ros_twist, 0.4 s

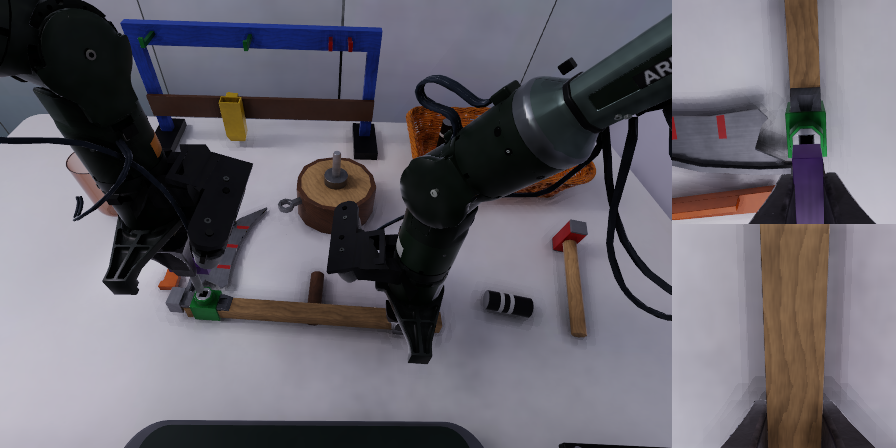R 191 -112 21, -2 1 -100, 100 -6 -3, 20. L 210 132 109, -4 -10 -99, -100 6 4, 12. Camera -19 -18 439, 65 -3 -76, 0 -100 3

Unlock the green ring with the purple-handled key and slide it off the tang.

right_twist: {linear: {x: 0.000, y: 0.000, z: 0.000}, angular: {x: 0.00, y: 0.00, z: 0.00}}
right_gripper: {position: 0.000}
left_twist: {linear: {x: 0.000, y: -0.002, z: -0.008}, angular: {x: 0.00, y: 0.01, z: 0.00}}
left_gripper: {position: 0.000}
